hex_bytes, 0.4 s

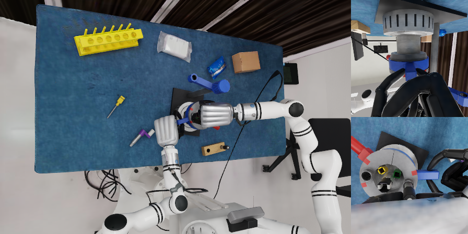R 450 778 69, 1 100 -1, -96 0 -27, 17, tips -9 99 114, -28 114 144, -26 72 85, -38 80 64, -56 81 57. L 415 849 43, 92 22 33, -34 -1 94, 17, tips 21 98 106, 47 120 135, 41 79 83, 54 82 67, 68 86 54. Camera 967, 42 91 6, 91 -42 0

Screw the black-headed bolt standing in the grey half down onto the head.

7FF801804827817BD6FFF8008008008008008008008008008008008008008008008018047FC7F9803802FFF800800800800800800800800800800800800800800800
